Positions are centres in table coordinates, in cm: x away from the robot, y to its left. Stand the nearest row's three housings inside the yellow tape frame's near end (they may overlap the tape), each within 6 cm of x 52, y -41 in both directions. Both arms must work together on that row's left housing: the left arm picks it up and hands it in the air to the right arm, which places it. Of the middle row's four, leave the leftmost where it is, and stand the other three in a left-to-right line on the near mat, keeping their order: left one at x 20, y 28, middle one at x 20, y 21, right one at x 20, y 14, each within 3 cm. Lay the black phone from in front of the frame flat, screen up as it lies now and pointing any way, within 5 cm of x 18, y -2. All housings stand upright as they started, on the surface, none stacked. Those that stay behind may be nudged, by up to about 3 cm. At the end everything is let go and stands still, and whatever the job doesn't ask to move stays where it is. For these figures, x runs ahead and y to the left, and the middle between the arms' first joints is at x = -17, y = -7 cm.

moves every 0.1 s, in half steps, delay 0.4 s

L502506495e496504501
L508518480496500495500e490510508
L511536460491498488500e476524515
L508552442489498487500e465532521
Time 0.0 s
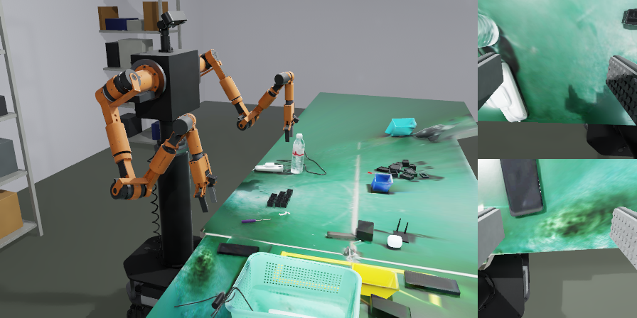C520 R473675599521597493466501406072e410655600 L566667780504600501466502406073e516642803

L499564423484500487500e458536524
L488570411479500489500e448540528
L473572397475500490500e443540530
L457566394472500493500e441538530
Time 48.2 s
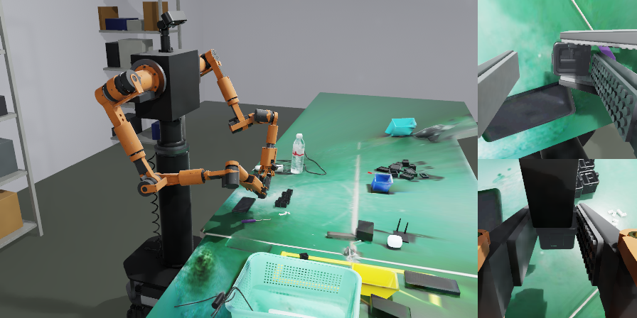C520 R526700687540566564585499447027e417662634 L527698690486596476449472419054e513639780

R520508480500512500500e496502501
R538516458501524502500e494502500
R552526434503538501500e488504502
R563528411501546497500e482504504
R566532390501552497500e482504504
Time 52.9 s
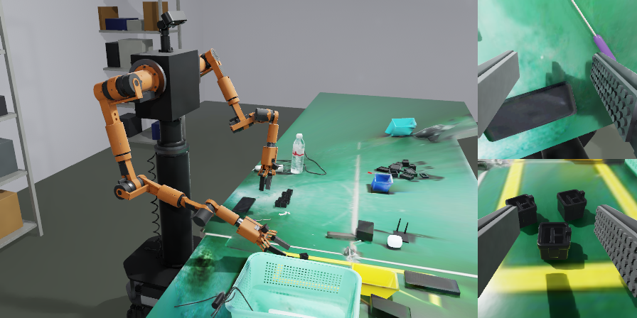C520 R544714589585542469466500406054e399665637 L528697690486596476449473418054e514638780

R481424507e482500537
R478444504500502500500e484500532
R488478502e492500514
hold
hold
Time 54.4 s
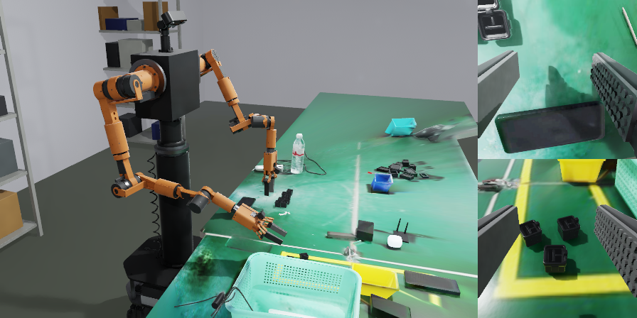C520 R540700590585541469466499406054e396665642 L536708701501599487461488409054e514640784

hold
hold
hold
L496512501501500508500
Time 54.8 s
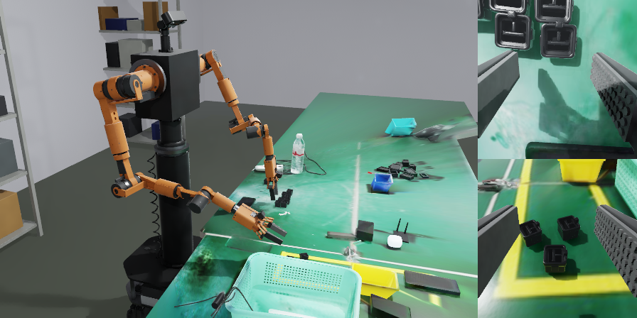C520 R540700590585541469466499406054e396665642 L542716710514599496471500404054e513643788

L490522502504500516500
L489524500506500517500e479504467
L491524499506500517500e477504461
L498522494502498510500
L506520493
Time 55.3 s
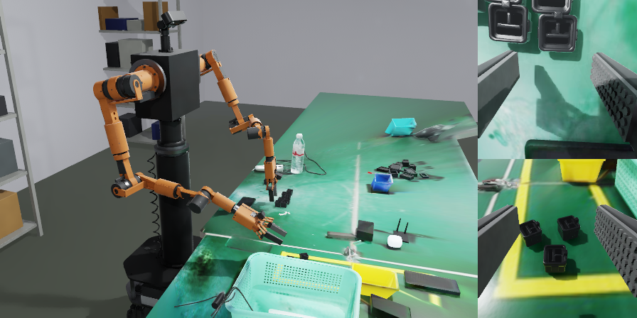C520 R540700590585541469466499406054e396665642 L540718711509600497470500405054e513642787

L506510498
L510502498
L515500494
L515500494e497496486
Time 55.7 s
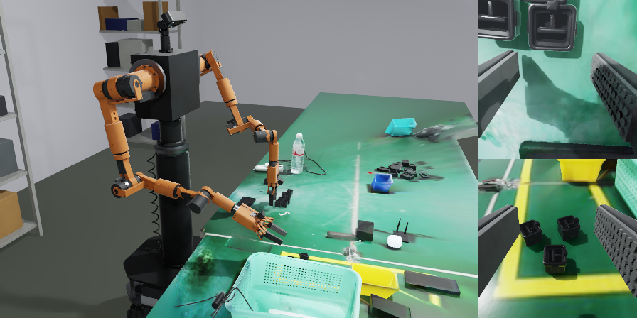C520 R540700590585541469466499406054e396665642 L540723710500600500470500404054e511642781

L508500497500500500467e494500489
L502500499500500500467
L502500499500502500477
L500500500500500500494
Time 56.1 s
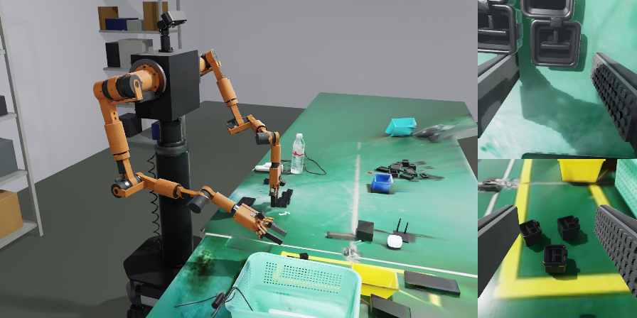C520 R540700590585541469466499406055e396665642 L543724709500600500470500404054e511641780

L500500500500500500493
L500500500500500500493
L492490503
L484482504
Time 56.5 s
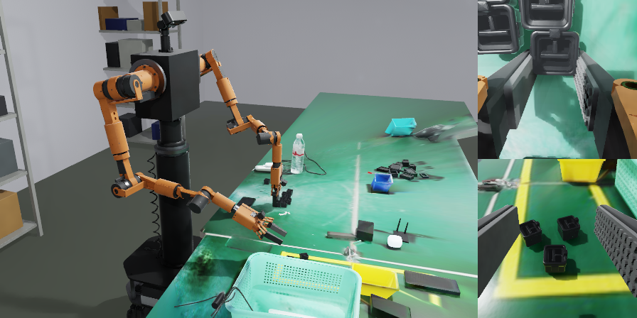C520 R540700590585541469466499406055e396665642 L543724709501600500470500405028e511641780

L483480506500500500504
L481482507500500500490
L481482507
L487484505500500500504
L494494502
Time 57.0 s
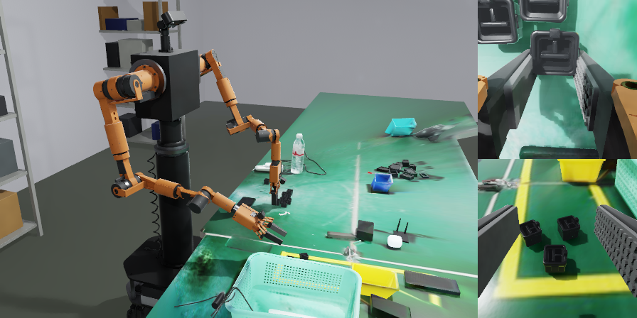C520 R540700590585541469466499406055e396665642 L541721709501600499471499404028e510642780

L498500501500500500490
hold
L500500500500500500504
L499502509e503502508
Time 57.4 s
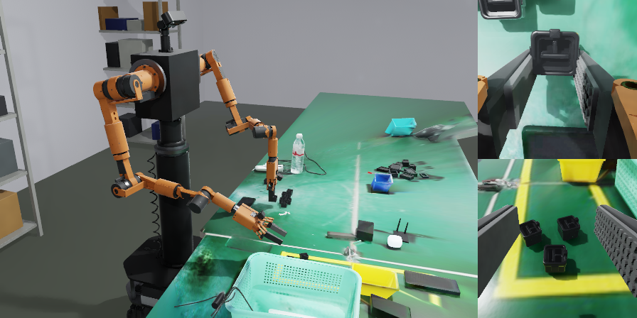C520 R540700590585541469466499406055e396665642 L538717710500600499471499404028e510643782

L497504531e504510535
L489508562499500498490e505518571
L474510586500502496490e504522599
L459510603501504497504e503520612
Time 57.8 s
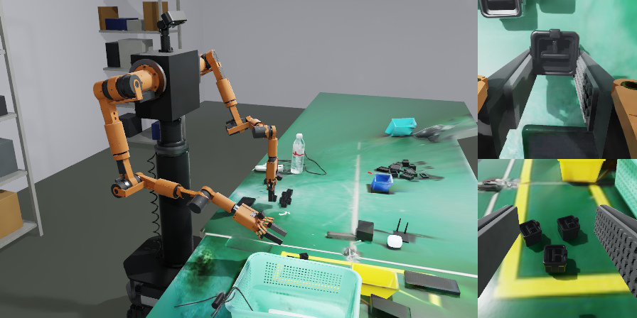C520 R540700590585541469466499406055e396665642 L538717711501600499471499404028e510644785

L448506607501506502500e500514615
L441502601501506504500e498506603
L447498581501506504490e496500582
L466498551e497498550
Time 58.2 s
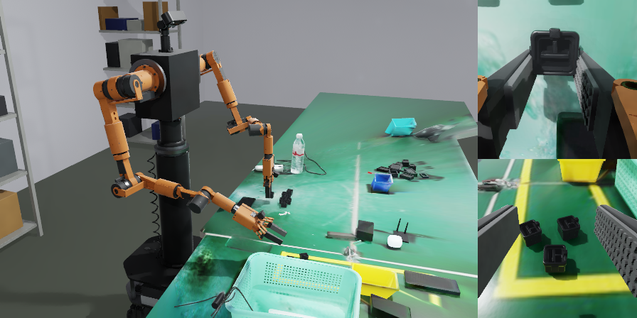C520 R540700590585541469466499406055e396665642 L534718724503600498470499405028e511647798

L487500522502500499504e500498517
L497502503
hold
L500500500500500500490
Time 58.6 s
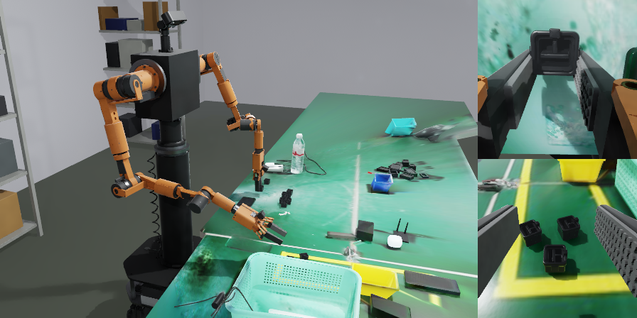C520 R540700590585541469466499406055e396665642 L523718743501600499466499406028e510648818

hold
L500510500500500500504
L500518500
L500520500e463526492
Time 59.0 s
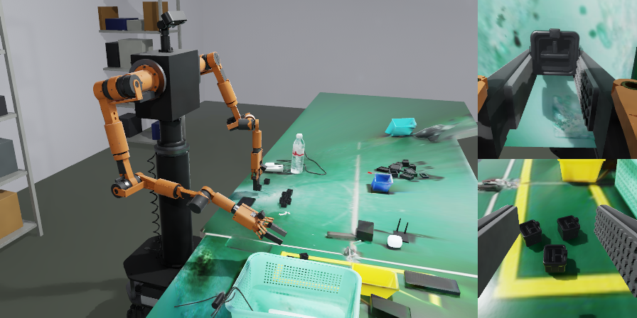C520 R540700590585541469466499406055e396665642 L522719744501600500466500406028e510648820

L500514500500502500490e453532488
L496512500
L496514500499500503504
L500508500500500500528e466520489
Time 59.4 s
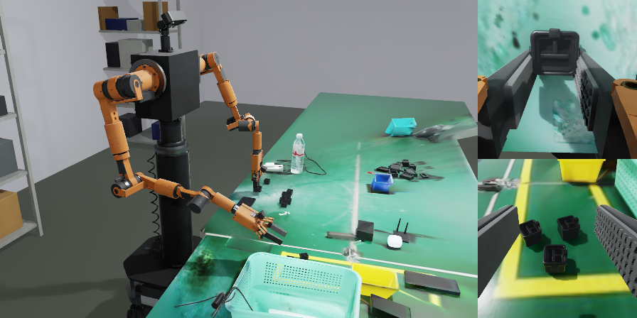C520 R540700590585541469466499406055e396665642 L522721744501600500466500406028e509649820

L501502502500500500528e458524484
L498502501500498500522
L498500501500498500506
L500486500
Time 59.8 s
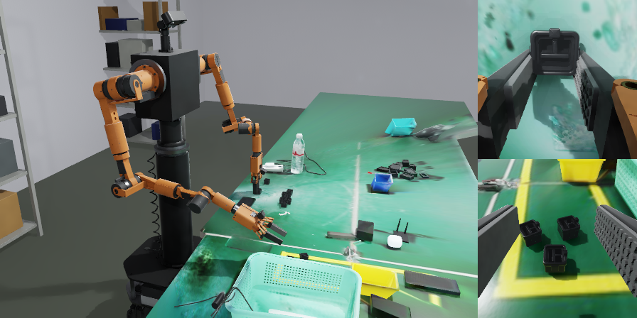C520 R540700590585541469466499406055e396665642 L522724744501600500465500406031e503653818

L498476501e484508485
L500472500e480510480
L499472498
L500478500
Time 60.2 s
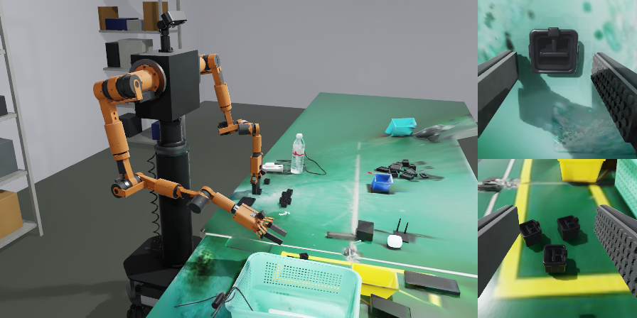C520 R540700590585541469466499406055e396665642 L521723744500600500465500406055e498656816

L502490499
hold
hold
hold
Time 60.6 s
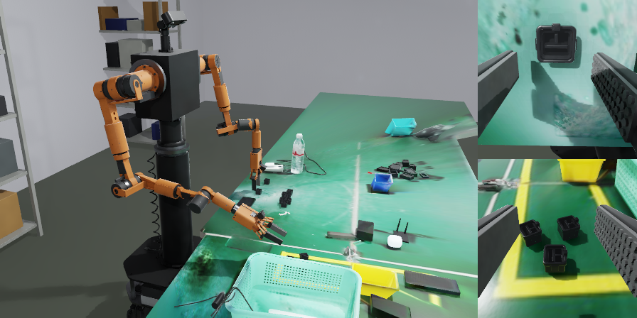C520 R540700590585541469466499406055e396665642 L521718745500600500465500406055e496657814

L514500486e501500487
L551502453497498492500e504498454
L587500419494494485500e508492423
L603494398494494485500e508486399
L597490398495498487500e508478395
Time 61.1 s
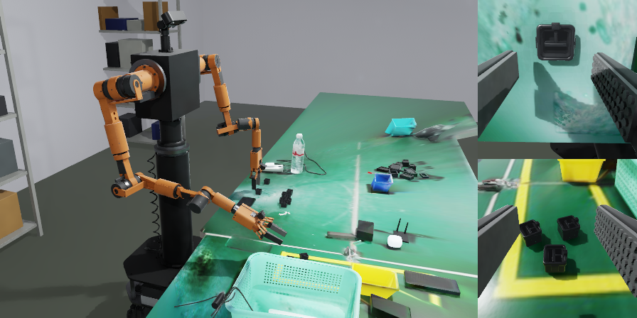C520 R540700590585541469466499406055e396665642 L522717744500600500466500406055e496657812

L573490414496500489500e504478411
L544490445497500492500e501484444
L517494477e500494477
L503498497
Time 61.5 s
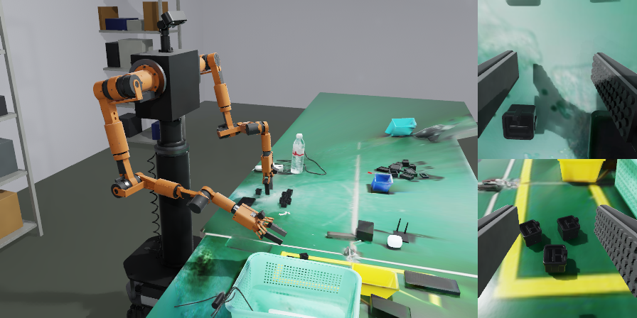C520 R540700590585541469466499406055e396665642 L539718727509600497468500405055e498655797

hold
hold
hold
L501512502503498508500
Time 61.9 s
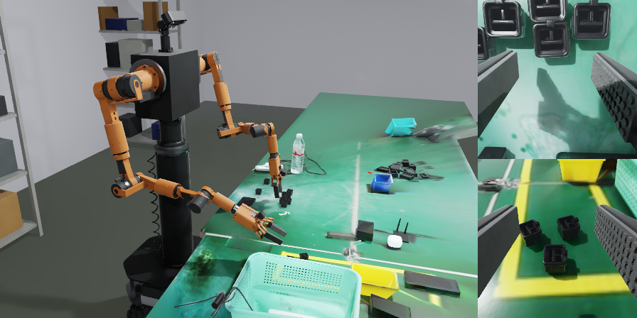C520 R540700590585541469466499406055e396665642 L548716717514599495468500405055e498652786

L501524502504494518500
L500524500505494519500
L501524502506494517500
L504522499503496509500e531478497
L509518497e529484509
L510510498
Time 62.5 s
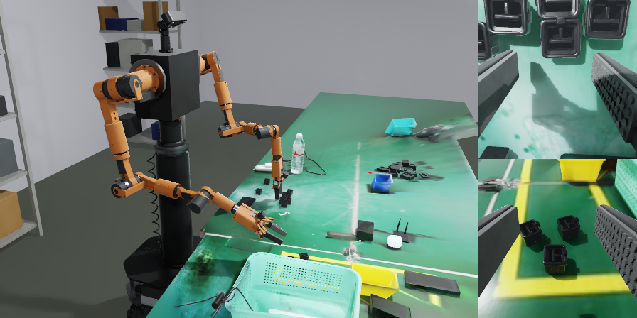C520 R540700590585541469466499406055e396665642 L548720719506600499471500404055e501649784

L506502498
L504500499
L502500499500500500466
L500500500500500500466e509496507
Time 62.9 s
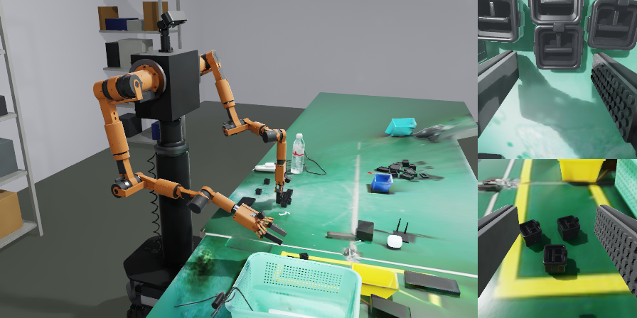C520 R540700590585541469466499406055e396665642 L549724718500600500473500404055e506645782

L500500500500500500476e510496509
L502500499500500500494
L502500499500500500493
L500500500498500501493
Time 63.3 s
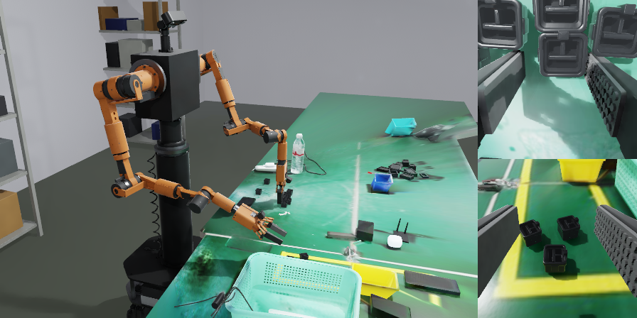C520 R540700590585541469466499406055e396665642 L549724718500600500473500404028e507645782

L492492503
L484482504
L481480505
L481482507
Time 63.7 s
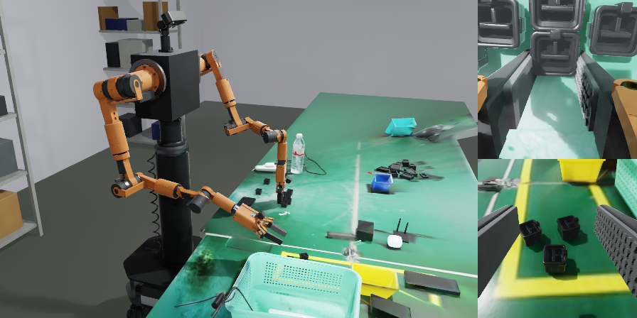C520 R540701590585541469466499406055e396665642 L549724718500600500473500404029e507645782

L483482506
L483480506e508500516
L481480505e511498517
L489488504
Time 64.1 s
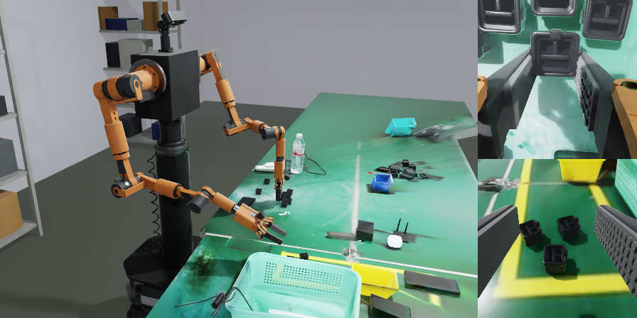C520 R540701590585541469466499406055e396665642 L547720718500600499473499404029e507646784

L497498503
hold
hold
hold
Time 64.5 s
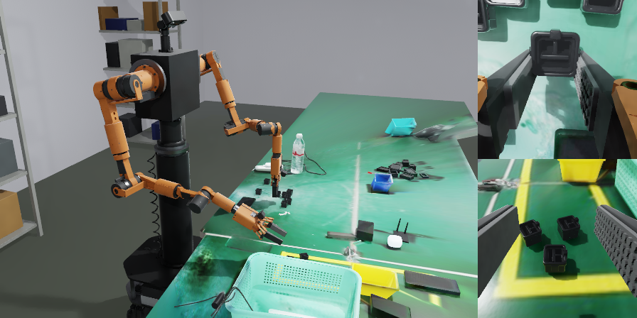C520 R540701590585541469466499406055e396665642 L543716719500600499473499404029e507646786

L500502511e502502512
L502508540500500496490e507510548
L499516577500500494490e509516593
L484518608500504496504e508514627
L465516626501506497500e506506645
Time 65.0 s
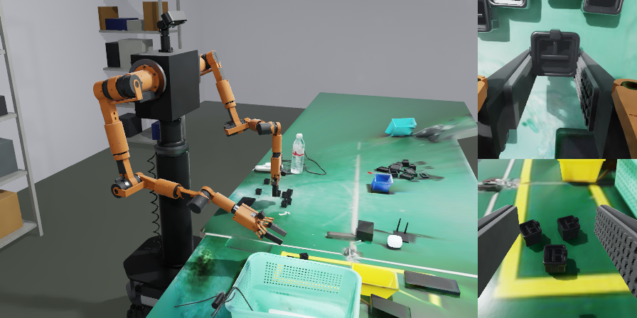C520 R540701590585541469466499406055e396665642 L543716720500600499473499404029e507647789

L447512628501508502490e503494648
L437504619502510506490e501484636
L440498599502508506504e498480605
L458498560501504504500e498484565
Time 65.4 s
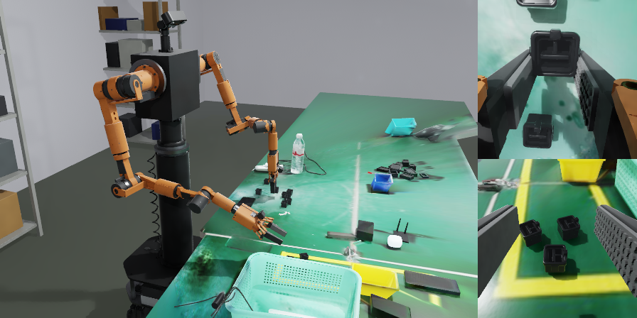C520 R540701590585541469466499406055e396665642 L541718737504600499472500404029e509649808

L484500521501502502490e499494522
L498500505
L498500501500500500504
hold
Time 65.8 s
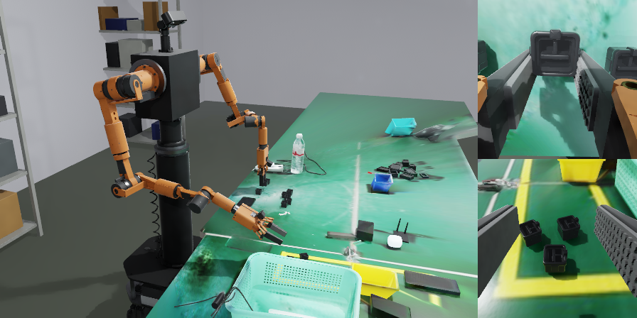C520 R540701590585541469466499406055e396665642 L529718759501600499466500406029e509646832

L500500500500500500490
hold
L500512500500500500504
L500522500
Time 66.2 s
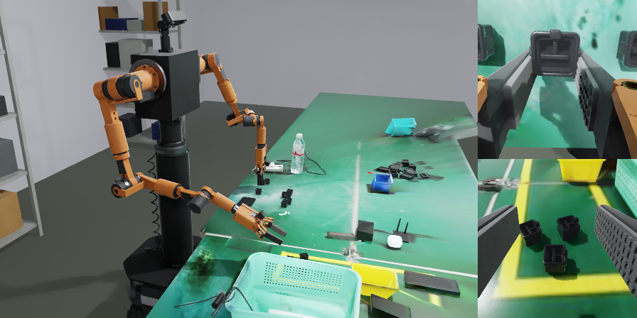C520 R540701590585541469466499406055e396665642 L528719761500600500465500406029e509646835

L498522501500500500490e469524490
L498512501e465528487
L497508499500498500504
L500512500
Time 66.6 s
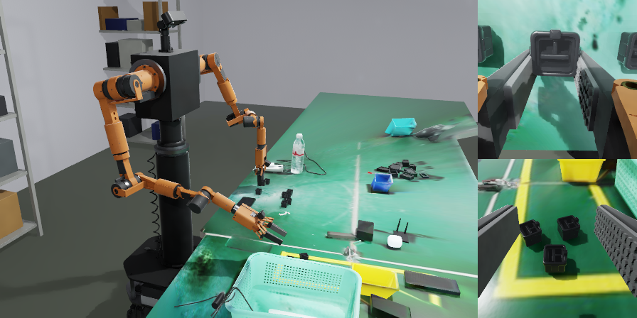C520 R540701590585541469466499406055e396665642 L528720761501600499466500406028e508646835

L500508500500500500528
L499502498500500500528e479514491
L500500500500500500521e478516487
L498500501501500502506
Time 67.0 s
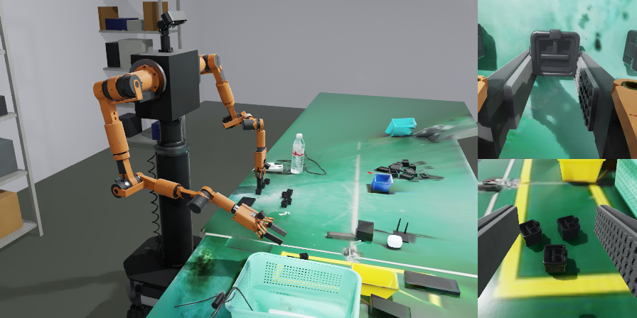C520 R540701590585541469466499406055e396665642 L527723761500600500465500406028e503650834

L500488500
L500476500
L500472500
L500472500e492506490
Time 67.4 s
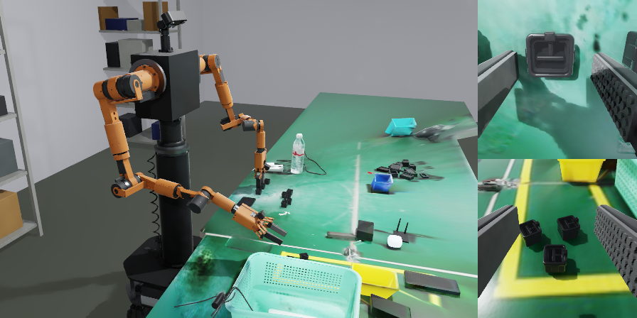C520 R540701590585541469466499406055e396665642 L527724761500600500465500406055e501652832

L500472500e492508490
L499482498
L500494500
hold
